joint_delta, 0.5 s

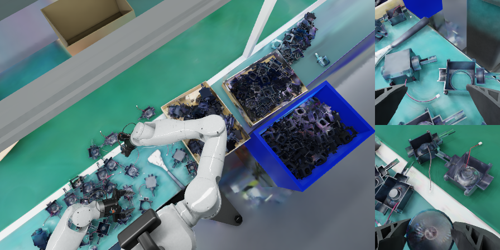R joints -23 -38 2 -104 94 38 -10, 441 -48 88, 29 53 -79, 65 -72 -24, 48. L joints 34 -17 -4 -125 -16 -8 -56, 187 70 103, -30 -65 -70, -78 59 -22, 68. Camera 61 -172 1260, 22 -18 -96, -62 -78 0

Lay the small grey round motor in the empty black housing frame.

R462633527437536400703456 L540545491552413303610501
